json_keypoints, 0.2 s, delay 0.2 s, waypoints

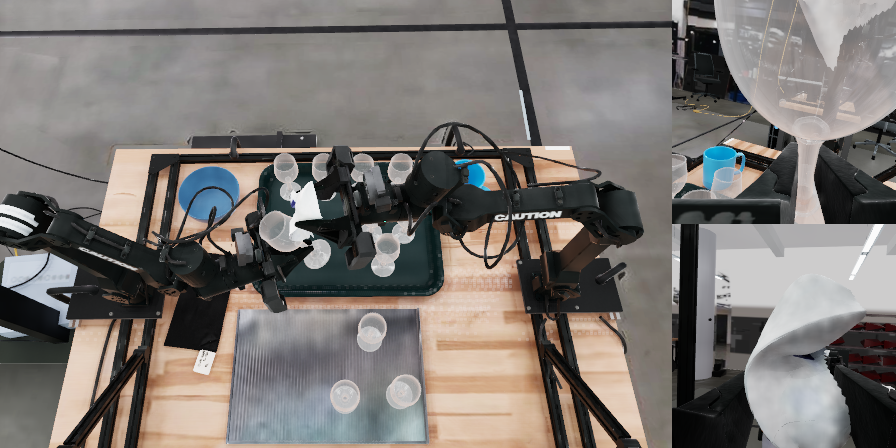R -10 60 465, -19 95 26, 98 19 5, 39. L -4 63 311, 29 -95 11, -95 -27 15, 8. Camera -302 4 1047, 42 1 -91, -1 -100 -1
{"right": {"points": [13.0, -53.0, 433.9, -39.3, 54.9, 464.1, 18.9, 66.1, 466.8]}, "left": {"points": [-39.1, 176.8, 297.4, -17.2, 59.0, 312.8, 9.1, 66.6, 308.6]}}

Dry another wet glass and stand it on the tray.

{"right": {"points": [11.9, -53.0, 433.4, -37.0, 55.7, 464.0, 16.3, 65.4, 466.5]}, "left": {"points": [-71.2, 161.5, 305.0, -11.9, 57.1, 313.3, 4.1, 67.6, 307.5]}}
